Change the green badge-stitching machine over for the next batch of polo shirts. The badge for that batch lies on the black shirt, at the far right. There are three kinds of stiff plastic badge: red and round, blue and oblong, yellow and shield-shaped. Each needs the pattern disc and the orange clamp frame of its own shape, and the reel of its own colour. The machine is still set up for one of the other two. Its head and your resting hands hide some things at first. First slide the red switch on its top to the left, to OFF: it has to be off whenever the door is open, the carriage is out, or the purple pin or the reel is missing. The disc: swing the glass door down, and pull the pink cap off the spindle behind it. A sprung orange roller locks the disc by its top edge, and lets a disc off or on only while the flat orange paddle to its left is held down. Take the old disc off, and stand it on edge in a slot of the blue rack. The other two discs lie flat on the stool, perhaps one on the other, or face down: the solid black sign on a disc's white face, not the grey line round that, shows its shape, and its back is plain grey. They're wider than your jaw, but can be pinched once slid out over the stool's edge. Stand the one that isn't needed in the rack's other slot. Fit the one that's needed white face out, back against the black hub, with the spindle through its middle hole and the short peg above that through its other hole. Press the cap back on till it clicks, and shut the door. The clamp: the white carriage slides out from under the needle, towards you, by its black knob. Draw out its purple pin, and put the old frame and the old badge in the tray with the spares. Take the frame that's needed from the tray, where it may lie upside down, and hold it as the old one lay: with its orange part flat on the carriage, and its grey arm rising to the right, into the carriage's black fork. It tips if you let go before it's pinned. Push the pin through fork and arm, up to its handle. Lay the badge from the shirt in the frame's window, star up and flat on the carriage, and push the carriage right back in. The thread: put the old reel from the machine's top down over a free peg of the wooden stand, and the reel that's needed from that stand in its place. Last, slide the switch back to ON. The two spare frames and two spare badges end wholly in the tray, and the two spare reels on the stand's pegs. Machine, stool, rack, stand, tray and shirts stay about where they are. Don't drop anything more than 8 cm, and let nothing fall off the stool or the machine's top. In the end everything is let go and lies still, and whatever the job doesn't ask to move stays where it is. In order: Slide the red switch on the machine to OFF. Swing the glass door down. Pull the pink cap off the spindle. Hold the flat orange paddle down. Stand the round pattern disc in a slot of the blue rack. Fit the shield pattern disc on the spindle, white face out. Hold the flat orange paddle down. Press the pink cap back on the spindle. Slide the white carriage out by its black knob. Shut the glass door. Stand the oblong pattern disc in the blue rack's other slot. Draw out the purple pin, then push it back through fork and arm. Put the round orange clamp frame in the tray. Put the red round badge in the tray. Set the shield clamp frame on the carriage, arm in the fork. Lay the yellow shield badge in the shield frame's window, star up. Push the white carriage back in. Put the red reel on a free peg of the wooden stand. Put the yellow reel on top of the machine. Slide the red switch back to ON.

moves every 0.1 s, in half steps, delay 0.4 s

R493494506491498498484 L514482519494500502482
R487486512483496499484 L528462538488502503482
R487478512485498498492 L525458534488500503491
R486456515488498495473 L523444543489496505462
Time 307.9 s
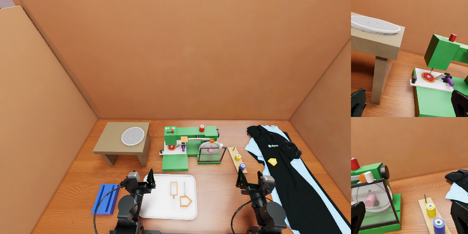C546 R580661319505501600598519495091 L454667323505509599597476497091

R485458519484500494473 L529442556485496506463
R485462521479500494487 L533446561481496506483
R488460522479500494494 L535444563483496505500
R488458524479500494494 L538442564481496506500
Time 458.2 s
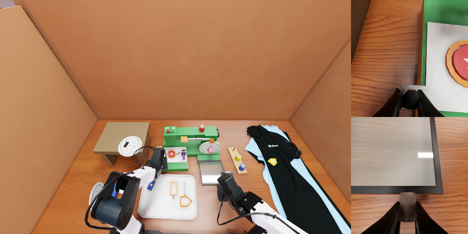C546 R556698312499586551600500501016 L469702353498577564600497507019

R501426548498498501500 L502494470500496494490
R500422558498498499500 L501494477500496494490
R500428556 L502494479500496494490
R501428566504498499500 L502494479500496494490
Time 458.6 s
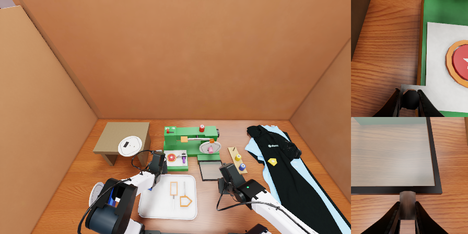C546 R556688315499590543600501501016 L469702348498577564600497507019

R500428577502498499500 L503494480500496494490
R501436573 L502494487500496494490
R498442580504496499500 L503494495501496496490
R499450582499496498500 L501494498503496495490
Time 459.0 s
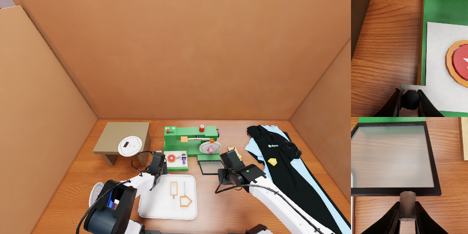C546 R556679321498593536600502500016 L469702347498577564600497507019

R500456577499496498500 L501494498503496495490
R499464582500496500500 L501496498501496496490
R498472578496498501500 L501494498501496496490
R498474578498498501500 L501494498503496495490
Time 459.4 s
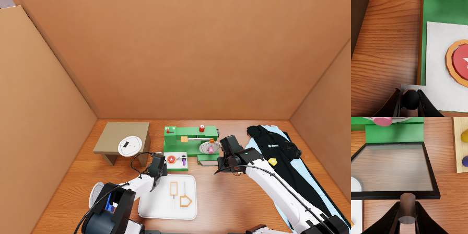C546 R556671331499595531600502500016 L469702345499577564600497506019

R499482567498498501500 L501494498503496495490
R498488557 L501494498501496496490
R498490551501498502500 L501496498501496496490
R499494540 L501494498503496495490
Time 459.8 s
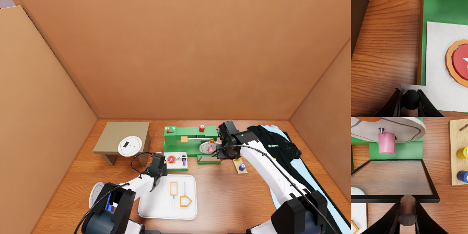C546 R556666342499596527600501501016 L469702345498577564600497506019

R497494534 L501494498503496495490
R498496530502500501500 L501494498501496496490
R498496530 L501496498501496496490
R499496532 L501494498503496495490
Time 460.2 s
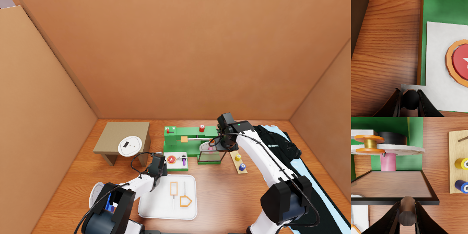C546 R556664350499597524600501501016 L469702345498577564600497506019

R498496530502500501500 L501494498503496495490
R498496528 L501494498501496496490
R498496521 L501494498501496496490
R498496521 L501494498503496495490
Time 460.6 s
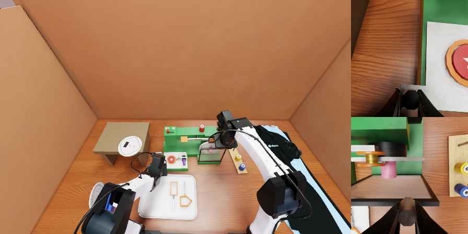C546 R556664353499597523600501501016 L469702345498577564600497506019

R498496521 L501494498503496495490
R498496521 L501494498501496496490
R498496521 L501494498501496496490
R498496521 L501494498503496495490
